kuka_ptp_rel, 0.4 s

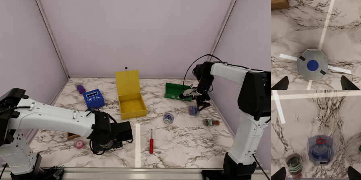R joints 6 112 93 -73 1 -82, 357 -368 103, -3 -2 -100, 100 -4 -3, 94. L joints -76 101 66 -55 -18 -91, 129 119 54, 32 7 -95, 26 -96 1, 78. Camera -163 4 643, 76 -1 -65, 0 -100 2

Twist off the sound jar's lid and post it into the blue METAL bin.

R: PTP_REL {A1 -0.02, A2 0.01, A3 -0.02, A4 0.00, A5 -0.07, A6 -0.07}
R: GRIP(94.2)
L: GRIP(77.7)
